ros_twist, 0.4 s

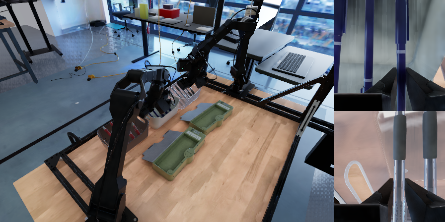R 227 -283 56, 31 -19 -93, 21 97 -13, 10. L 242 51 64, 34 3 -94, -8 100 0, 8. Camera -258 517 629, 49 -59 -64, -77 -63 0

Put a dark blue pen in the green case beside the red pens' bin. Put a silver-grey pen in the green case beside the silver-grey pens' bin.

right_twist: {linear: {x: 0.005, y: -0.007, z: 0.103}, angular: {x: 0.06, y: -0.01, z: -0.07}}
right_gripper: {position: 0.000}
left_twist: {linear: {x: -0.019, y: 0.029, z: 0.163}, angular: {x: -0.19, y: 0.07, z: 0.32}}
left_gripper: {position: 0.000}
